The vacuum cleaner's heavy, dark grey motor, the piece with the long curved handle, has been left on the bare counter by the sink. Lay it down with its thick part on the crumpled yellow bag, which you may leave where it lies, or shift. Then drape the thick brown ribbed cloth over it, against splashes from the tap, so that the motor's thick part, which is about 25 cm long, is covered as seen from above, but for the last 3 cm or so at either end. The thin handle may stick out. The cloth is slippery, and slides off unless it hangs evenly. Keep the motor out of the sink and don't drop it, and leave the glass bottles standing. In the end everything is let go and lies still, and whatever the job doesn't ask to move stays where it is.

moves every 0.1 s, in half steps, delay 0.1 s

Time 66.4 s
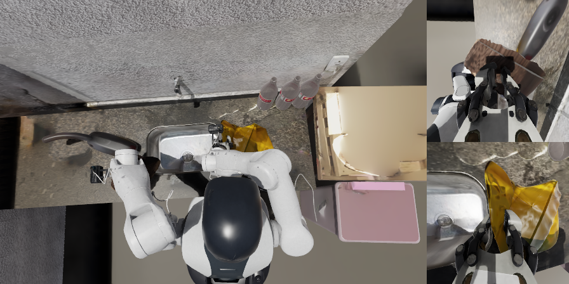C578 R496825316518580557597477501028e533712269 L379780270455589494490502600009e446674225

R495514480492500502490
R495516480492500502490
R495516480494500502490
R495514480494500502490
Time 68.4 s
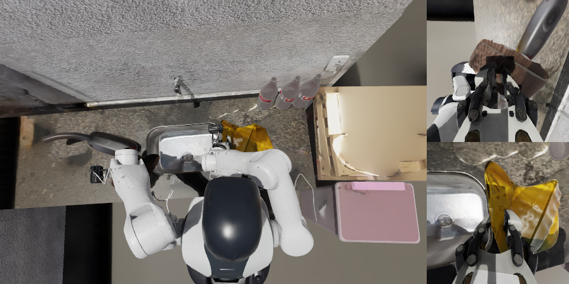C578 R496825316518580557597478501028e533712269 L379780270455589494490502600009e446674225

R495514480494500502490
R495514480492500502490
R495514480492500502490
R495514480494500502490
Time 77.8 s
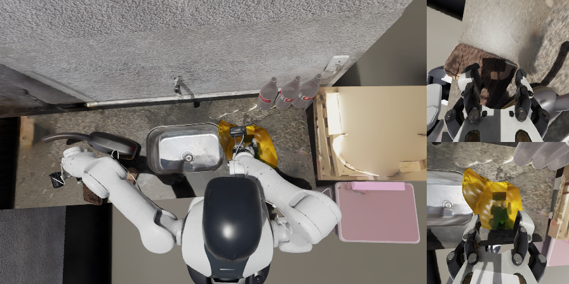C578 R519790304509583556598484508074e555681233 L312815271458589482459499591070e397708262

R530492498500496502500 L499486512500504502500
R528492498 L499486512500504504500
R524494499 L497488510
R522494499500498502500 L499490510502504502500
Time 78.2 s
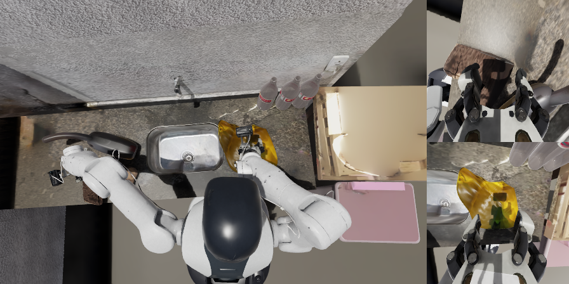C578 R525789304507583556598484510074e560680230 L312813273456588483461498592070e398707262

R526492498 L497488512
R530492498500498502500 L497486514502504502500
R528492498500496502500 L497486514502504504500
R530492498 L497486514502506504500
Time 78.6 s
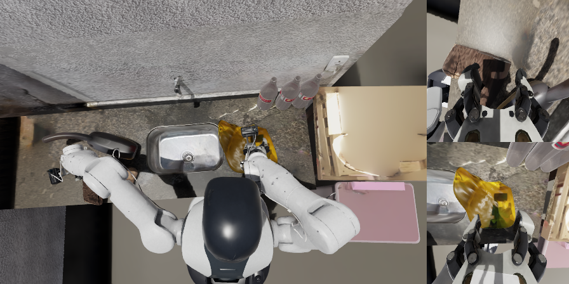C578 R530787304505583556598485512074e565680227 L312811275455588485463496593070e398706262

R530492498500498504500 L499488512
R530492498 L499488512500504502500
R524494499 L499490510
R522494499500498502500 L497490512502504502500
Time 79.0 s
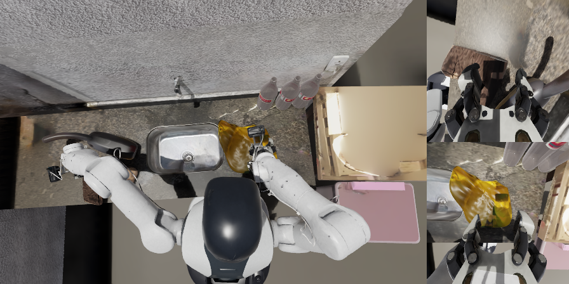C578 R536786304503583556598487514074e571680223 L312810277453587487466496594070e400705262

R524492499 L497490514502504502500
R530492498500498502500 L499490518502506504500
R530492498 L497490518502506504500
R530492498500498502500 L499490518502506502500
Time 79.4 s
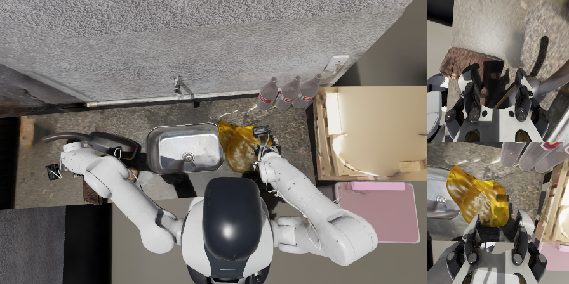C578 R541785303501583556598488516074e575680220 L311808280452587489469494595070e400705263

R528492498e535508480 L499490516
R530492498500498502500e535510480 L497490520502504504500
R522494499 L497492516502504504500
R524492499502498502500 L499494516502506502500
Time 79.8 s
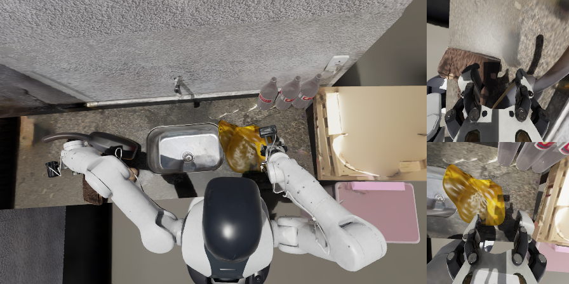C578 R546783303499583556598489517074e581682216 L311807283450586491471493595070e401704263

R526492498 L499494516
R530492498500498504500 L499494518502506502500
R528492500 L497492518502506504500
R530492500500498502500 L499494518502506504500
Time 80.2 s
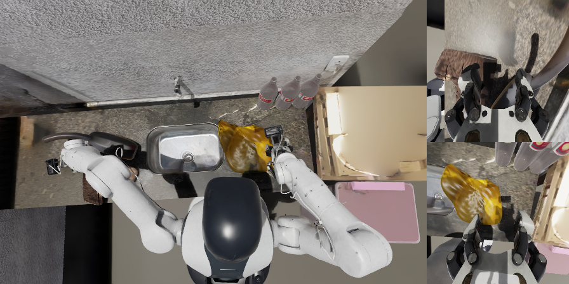C578 R551782303497582556598491519074e584683211 L311806286449586494474492596070e401704263

R530492498 L499496518
R530490500500498502500 L499496516500504502500
R524492501 L499496514
R524492501 L499496514502504502500
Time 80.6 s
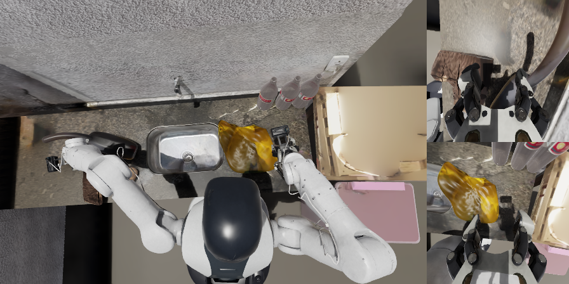C578 R557781302495583556597492521074e587684207 L311805288448585496477491597070e402704263

R526492500502498502500 L499494516502506504500
R530490500 L499494518502506504500
R530490500500498504500 L499496518502506502500
R530490500 L497494518502506502500
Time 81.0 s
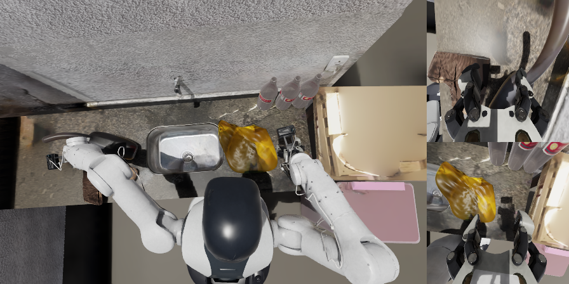C578 R562779302493582556597493523074e589686203 L311805291446584499480489597070e403704264

R532490502 L497494518
R530490500500498502500 L499496518500504504500
R524492501e519514485 L499496514500504504500
R526492500502498502500e519514485 L499496514502506502500
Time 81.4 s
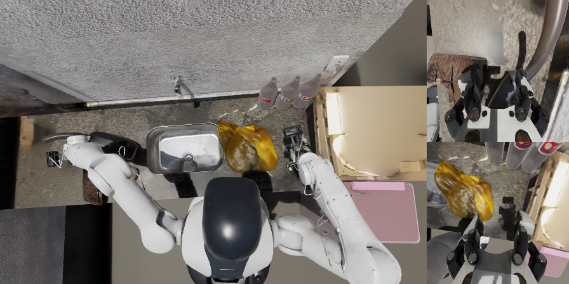C578 R568778301490582556597494525074e592688200 L311804294445584501483488598070e403705264

R526492500 L499496516502506502500
R530492500500498502500 L499496518
R530492500 L497494520502504502500
R532490500502500502500 L497494518502506504500
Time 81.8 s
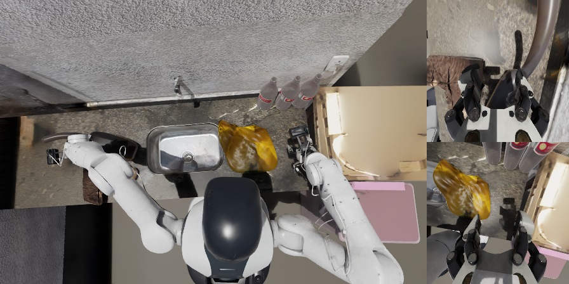C578 R573777301488582556596496527074e594690197 L310803297444583503486487598070e403705265

R532490500502498502500 L499494518502506504500
R532490500 L499496518500506502500
R524492501500500502500 L499496514
R524494501500498502500 L499494514502504502500
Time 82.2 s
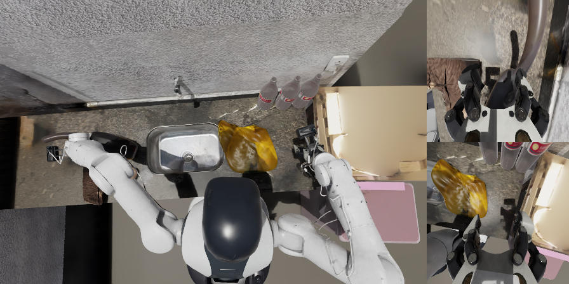C578 R578775301487582556596497528074e595691194 L310803300443582505490486599070e403705265

R528494500 L499496516502504504500
R532492500500498502500 L499496518502506504500
R530490500 L499496518502506502500
R532490500502498502500 L497494518500506502500
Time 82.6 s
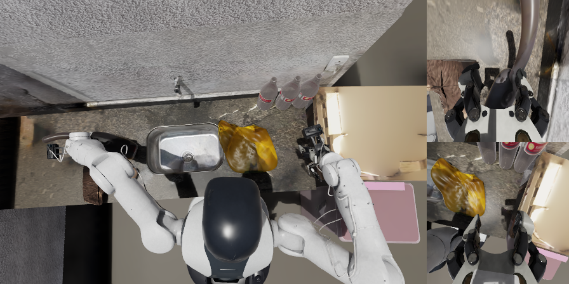C578 R583774301484582556595498530074e597693193 L310802303442581508493485599070e404705266

R532492500 L499494520502506504500
R532492498500498502500 L499494518502504504500
R524494499 L501496514
R526492500 L499496514500504502500
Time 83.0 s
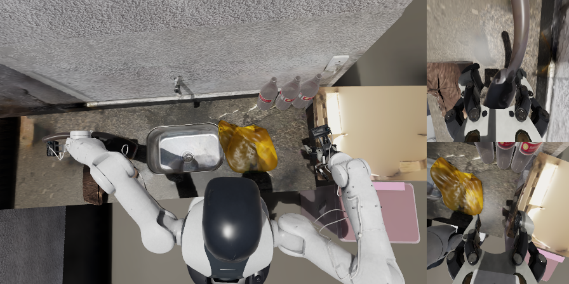C578 R589772300482581556595499532074e598694191 L310801306441580510496484599070e404706266

R528492500500498502500 L499496516502506502500
R532492500e516514495 L499494518502506502500
R532492500500498502500 L499494518502506502500
R530492500 L499494520502506504500
